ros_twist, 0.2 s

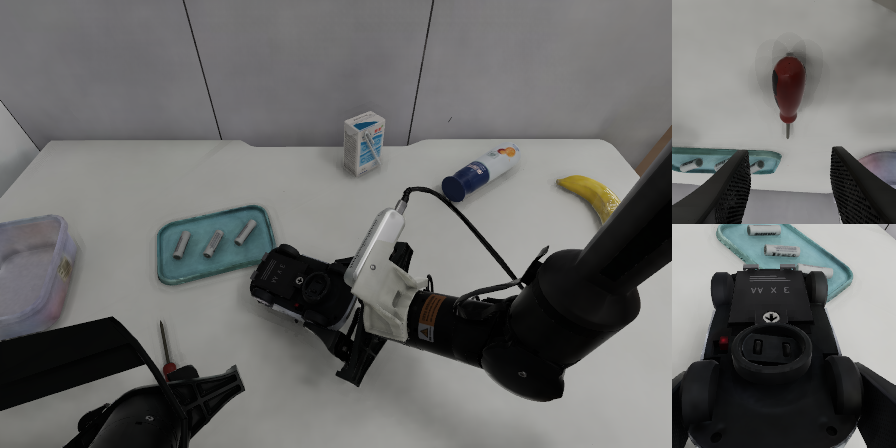R 234 -16 70, 50 72 -48, 87 -44 24, 80. L 120 159 72, 57 29 -77, -46 89 -1, 45. Camera 3 -15 465, 66 -2 -75, -2 -100 1

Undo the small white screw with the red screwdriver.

right_twist: {linear: {x: 0.000, y: 0.000, z: 0.000}, angular: {x: 0.00, y: 0.00, z: 0.00}}
right_gripper: {position: 0.038}
left_twist: {linear: {x: 0.012, y: 0.006, z: -0.100}, angular: {x: 0.00, y: -0.03, z: -0.03}}
left_gripper: {position: 0.044}
